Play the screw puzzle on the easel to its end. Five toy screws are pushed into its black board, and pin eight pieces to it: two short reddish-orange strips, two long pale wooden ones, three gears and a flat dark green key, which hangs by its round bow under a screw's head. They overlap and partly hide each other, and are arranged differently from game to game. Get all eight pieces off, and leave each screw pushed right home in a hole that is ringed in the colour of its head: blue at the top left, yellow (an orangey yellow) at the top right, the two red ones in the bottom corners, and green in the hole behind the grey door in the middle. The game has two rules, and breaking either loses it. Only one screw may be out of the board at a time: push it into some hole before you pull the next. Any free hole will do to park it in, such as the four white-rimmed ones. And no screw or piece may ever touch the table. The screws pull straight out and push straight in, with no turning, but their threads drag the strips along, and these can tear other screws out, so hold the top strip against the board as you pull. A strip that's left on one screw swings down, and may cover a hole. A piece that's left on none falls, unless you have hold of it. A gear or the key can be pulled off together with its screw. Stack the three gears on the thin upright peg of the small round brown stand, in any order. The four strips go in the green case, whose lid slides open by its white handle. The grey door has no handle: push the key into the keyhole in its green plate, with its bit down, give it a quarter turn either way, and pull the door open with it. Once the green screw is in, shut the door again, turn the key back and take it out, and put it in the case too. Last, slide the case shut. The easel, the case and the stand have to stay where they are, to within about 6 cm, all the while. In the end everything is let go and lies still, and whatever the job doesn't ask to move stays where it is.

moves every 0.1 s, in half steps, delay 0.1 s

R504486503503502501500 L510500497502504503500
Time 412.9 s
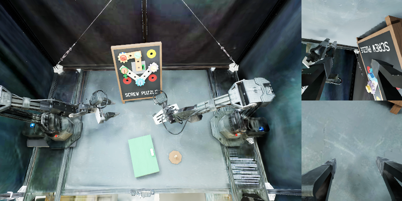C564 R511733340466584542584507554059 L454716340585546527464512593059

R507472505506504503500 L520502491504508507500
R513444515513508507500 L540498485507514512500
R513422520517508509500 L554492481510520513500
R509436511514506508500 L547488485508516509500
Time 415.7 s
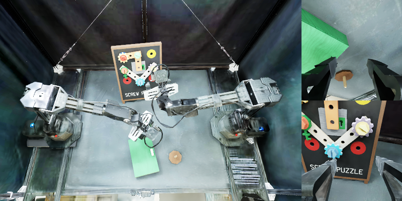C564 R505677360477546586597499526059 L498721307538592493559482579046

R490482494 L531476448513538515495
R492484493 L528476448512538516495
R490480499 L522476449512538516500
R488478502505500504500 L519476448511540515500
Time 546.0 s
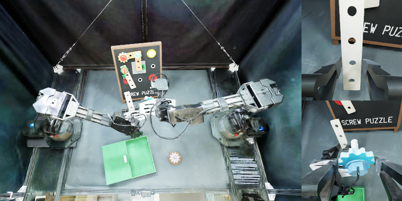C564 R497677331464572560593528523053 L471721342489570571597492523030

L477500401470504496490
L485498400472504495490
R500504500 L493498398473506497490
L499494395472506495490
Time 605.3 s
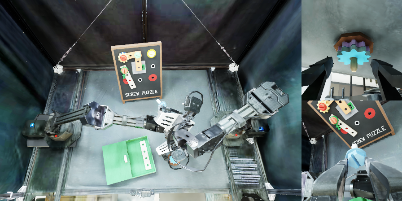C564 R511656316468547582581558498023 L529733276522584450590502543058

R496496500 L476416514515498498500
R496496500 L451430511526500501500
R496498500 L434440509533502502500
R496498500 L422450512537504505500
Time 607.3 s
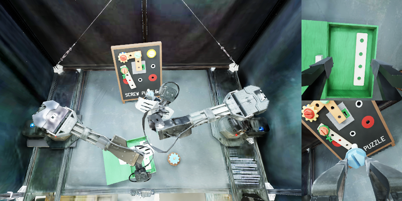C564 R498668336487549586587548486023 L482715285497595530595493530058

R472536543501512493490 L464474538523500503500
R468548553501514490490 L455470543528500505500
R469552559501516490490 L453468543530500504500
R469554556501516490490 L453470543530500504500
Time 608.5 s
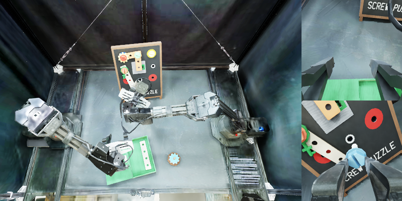C564 R484697362517546587588532466023 L456706304488565575598495520055

R495498524 L452470557536502507500
R495494516 L462474547528500505500
R498492513 L468474553531500506500
R499488507 L466472567536500507500
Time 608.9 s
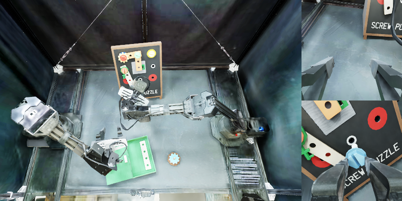C564 R483699365517546587588532466023 L450702311486551585598497518055

R500488504 L472476557528500505500
R500488504 L475476562531500506500
R499488503 L473472575536500507500
R499486503 L478478563529500507500
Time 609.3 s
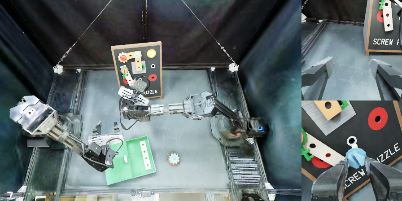C564 R483699365517546587588532466023 L446700319486536592599499515055

R499488503 L478476567531500506495
R499488503 L476474575536500507495
R500488504 L478476563529498507500
R499486503 L479480560529498507500
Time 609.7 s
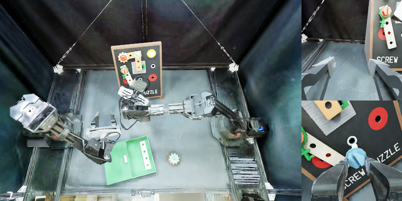C564 R483699365517546587588532466023 L442697329487518598599502513051

R502488503 L478482558530500508500
R500486504 L478484558530500508500
R500488504 L485488543520498507500
R501488502 L487490535517498506500
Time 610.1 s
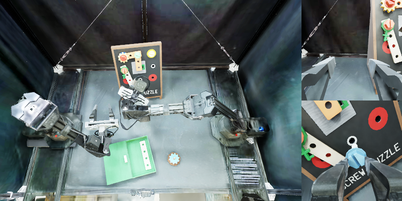C564 R483699365517546587588532466023 L439694337488503599599504512050

R501488502 L487490535517498506500
R502488503 L486490533517500506500
R502488503 L487494530515498506500
R500488504 L488494527514498504500
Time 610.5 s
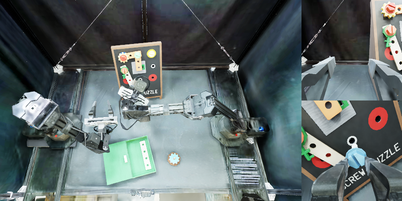C564 R483699365517546587588532466023 L438693341489496599599505512050

R502488503 L488494527514498504500
R502486503 L490494526512498505500
R501488502 L491496521510498506500
R501488502 L493498516508498502500
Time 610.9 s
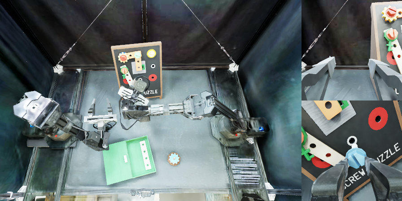C564 R483699365517546587588532466023 L437692343489491599599506511050

R501486502 L492498511505498502500
R502490499 L493496508
R502490499 L495494507503498501500
R502490499 L495496507
R501490497 L495496507
R502492499 L495496507
R502490499 L495496507
R502490499 L495496507
R502490499 L495496507
R502490499 L495496507
R502492499 L495496507
R501490497 L495496507
R501490497 L495496507
R502490499 L497496506
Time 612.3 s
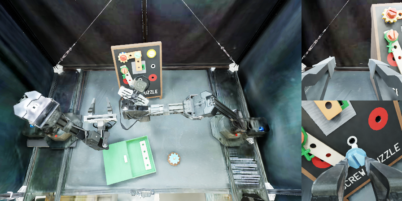C564 R483699365517546587588532466023 L437692344489489599599506511050

R502492499 L497498504
R502492499
R502490499
R502490499
R502490499
R502490499
R502490499
R502490499
R502490499
R502492499
R502490499
R501490497
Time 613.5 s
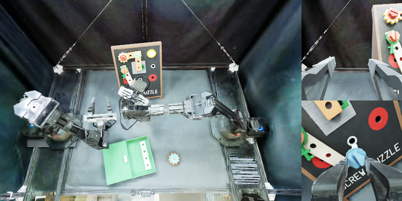C564 R483699365517546587588532466023 L436691345489489599599506512050

R502496499
R502496499
R502496499
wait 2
R503498505502500499490
R503496510
R506502515
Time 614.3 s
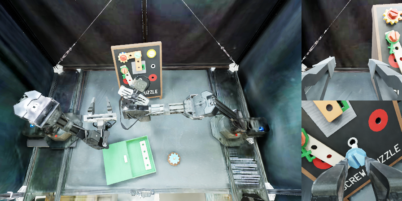C564 R483698365517546587588532466023 L436691345489489599599506512050

R506500515
R508502518
R505504518
R503504517
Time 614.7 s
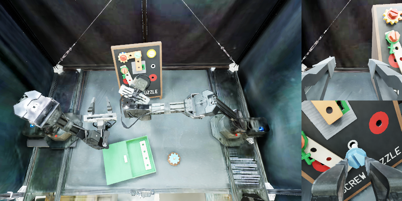C564 R484698367517545588589532466023 L436691345489489599599506512050

R503506517
R503510514
R503512514500502500490
R504510511
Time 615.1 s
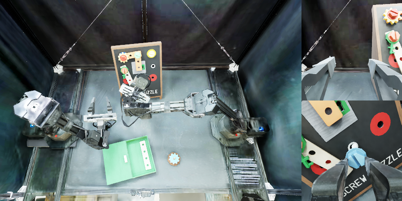C564 R484699369517545588588532466023 L436691345489489599599506512050

R502508512501502497490
R505506518
R504504519
R501500518500502500490
R500500521
R499506519
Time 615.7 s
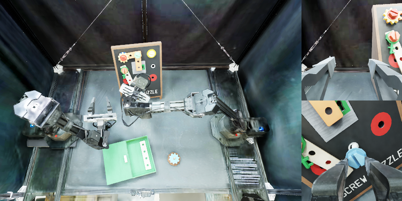C564 R484699369516545588589532467023 L436691345489489599599506512050

R495506512
R494510510
R493512508
R498508513
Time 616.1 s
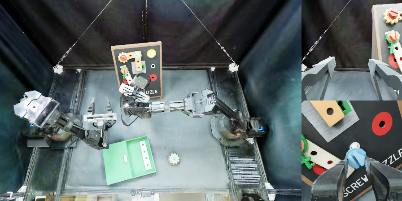C564 R483699369516546587588533466023 L436691345489489599599506512050

R500502516
R502498520502502499490
R501494522
R501492522
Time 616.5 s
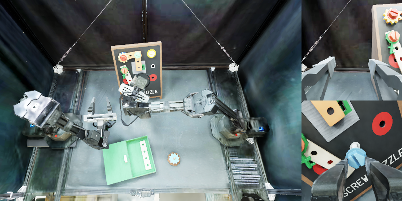C564 R483699369517546587588532466023 L436691345489489599599506512050

R505494525504502503490
R508498527
R510502526508494507490
R513504523512486509490
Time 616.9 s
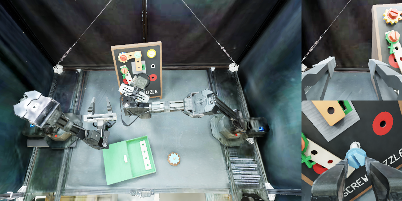C564 R483699369515545588589533468023 L436691345489489599599506512050

R513504523512486509490
R513502523512486509490
R512502521515484510490
R510500517511488508490
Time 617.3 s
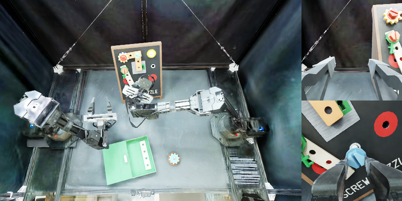C564 R485701371504541591589540478023 L436691345489489599599506512050

R509498516510490506490
R510498517510490506490
R509498516507492505490
R509496516505498502490
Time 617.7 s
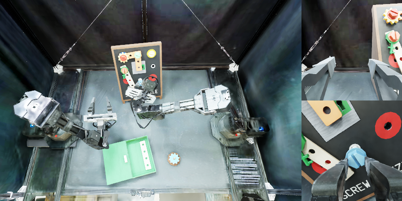C564 R486702372495536593589545487023 L436691345489489599599506512050

R507498517
R503496514
R503494514
R506496515
R506496515
R505496513
R505494513
R506494515
R506498515
R506496515
R506496515
R506494515
R506496515
R506496515
R506494515
R505494513
R506496515
R505494513
R505494513
R505494513
R506498515
R506498515
R505496513
R505500518
R505504520
R505510525
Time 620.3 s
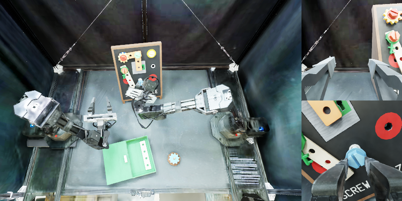C564 R486702372494535593588545489023 L436691345489489599599506512050

R505514529501504497490
R504516528
R502514533
R502516536
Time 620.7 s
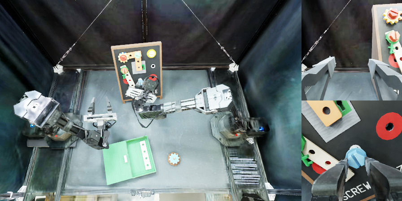C564 R485702373493535593588546489023 L436691345489489599599506512050

R499514535
R500514537
R500516537
R500514537
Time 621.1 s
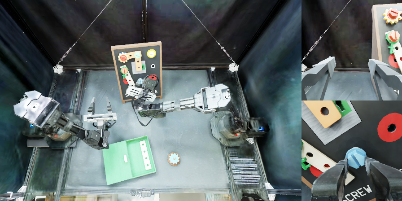C564 R485704375494535593588546489023 L436691345489489599599506512050

R500514537
R500514537
R499512535
R501512534
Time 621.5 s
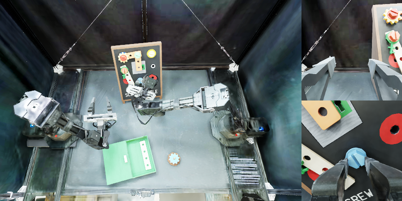C564 R485705378494536593588546489023 L436691345489489599599506512050

R502514536503502498490
R500514537
R501516538
R501518543
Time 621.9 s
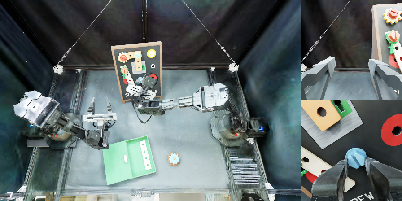C564 R485705379494535593588546489023 L436691345489489599599506512050

R500500500500500500490
R500500500
hold
R500502504
R500502504500500500517 L499500503497500495500
R499502503500500500517 L497498504494498490500
R500500504500500500514 L497498504494498490500
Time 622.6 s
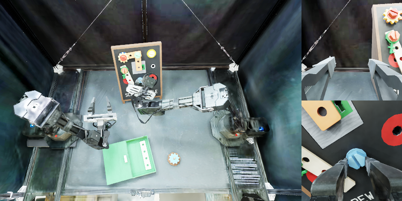C564 R484705379493535593588546489031 L436692345489489599599506512050

R499504503 L497496504495498491500
R500500496 L498496501497498495500
R500496488 L501496502
R502490478 L500496500
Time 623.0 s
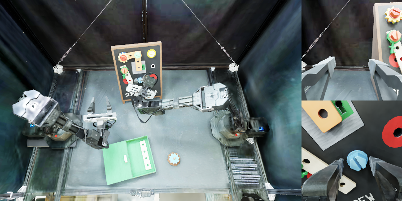C564 R485705379493535594588546489038 L436692345488491599599504512050

R504490470 L501496502
R500470463497496499500 L511486503
R496452461496496500500 L521478504
R498428476493496499500 L544460510
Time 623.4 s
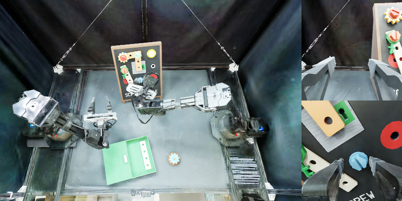C564 R485700377493535594588546489038 L437691345488491599599504512050

R498406492492498502500 L561446511
R497404499492498502500 L570446518
R496410505492498502500 L570450523502500495500
R496418509492498502500 L572456526
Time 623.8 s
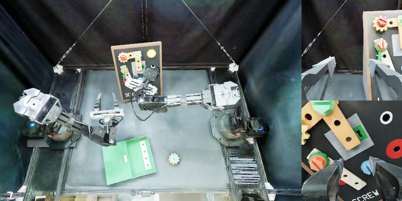C564 R485685375492538592588546489038 L447684347488492599599504513050

R496446509 L550472520
R495452512 L550476524
R494452517494498501500 L561474530
R493442520494496501500 L571470541500500496500
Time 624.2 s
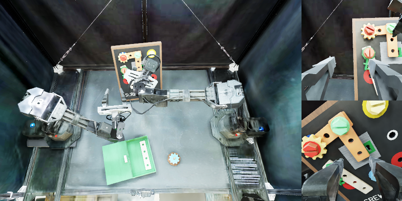C564 R485674377491540591588546489038 L457679351488491599599503512050

R495460516 L547476531
R492478514 L547482535
R489486513496498500500 L557482541
R486492517496496497500 L564482553502500495500
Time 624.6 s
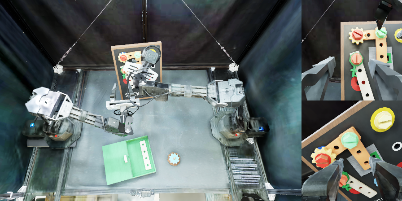C564 R485667380490542590588546489038 L466677357488492599599503512050

R488502516 L564486561
R487510510 L561490564
R487512505 L559492565
R485518506 L550496564
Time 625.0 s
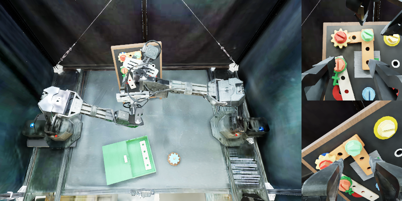C564 R485664383489542590588546489038 L476677367487492599599502513050

R484522509 L540498560502500495500
R484524509 L529498552502500495500
R484526509 L523496542
R484524509 L517494534
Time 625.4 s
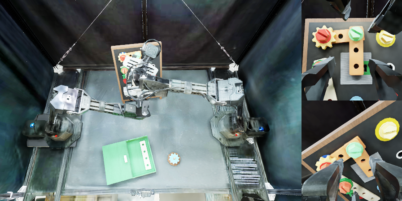C564 R485664384489542590588546489038 L483679376487492599599501513050

R485524511 L514492529
R485526511 L510492526502500495500
R485526506 L508492523502500495500
R485524506 L508490518501500493500
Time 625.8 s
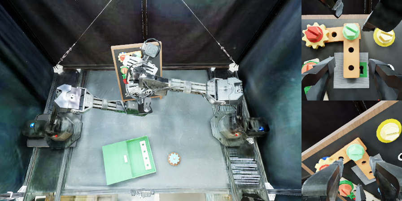C564 R485665386489542590588546489038 L484681381487492599599501513050

R486526508 L503490517
R486526508 L501492513501502497500
R485524506 L502490508
R486522503 L501488506
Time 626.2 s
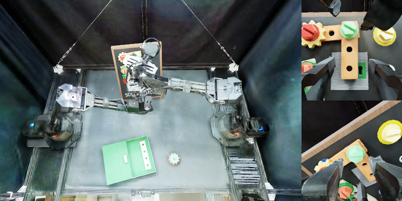C564 R484665387489542590588546489038 L485682383487493599599501513050

R486520496 L499488503
R488516495496498497500 L501486497
R488516495 L500486500
R488516495 L500488500
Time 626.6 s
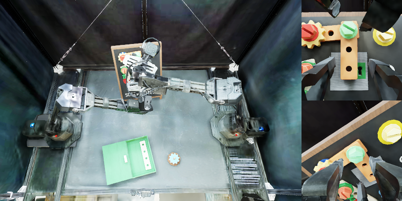C564 R484665388489543590588546489038 L485682383487492599599501513050

R489516497 L500486500
R489516497 L500486500
R489516497 L500488500
R489516497 L500486500
R489518497 L498488501
R489518497 L500486500
R489518497 L500488500
R489516497 L500488500
R489518497 L500488500
R490514499 L498488501
R491512496 L497490499
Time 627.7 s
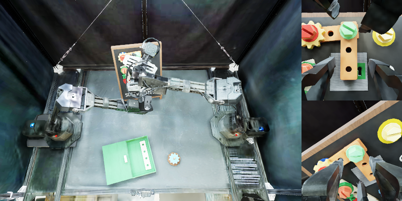C564 R484666387489543590588546489038 L485681383487492599599501513050

R492516498 L498488501
R492514498 L500488500
R489512497 L500488500
R492512498 L497490499
R492512498 L498490501
R494510497 L498488501
R494510497 L500488500
R492508498 L500488500
R495508498 L497490499
R494508497 L497490499
R494508497 L497488499
R494508497 L500488500
R492512502498500501500 L495486503
R493516508499502503500 L490484506
R491518509498502505500 L488482507500500500500
